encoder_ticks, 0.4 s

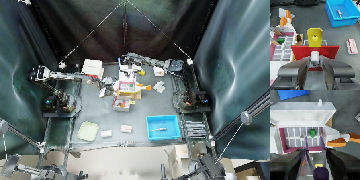R joints -20 22 -23 1 94 77, 144 -35 188, -2 -7 -100, -10 -99 7, 34. L joints 5 -21 43 -21 23 27, 3 94 183, -9 -72 -69, -99 13 0, 18. Camera -690 -14 1340, 53 -3 -85, -4 -100 1
1822,2301,1782,2054,3120,2923,34,2100,1812,2536,1815,2314,2358,18

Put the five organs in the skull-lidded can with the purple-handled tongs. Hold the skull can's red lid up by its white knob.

1822,2302,1783,2056,3109,2922,31,2100,1812,2536,1815,2314,2358,14
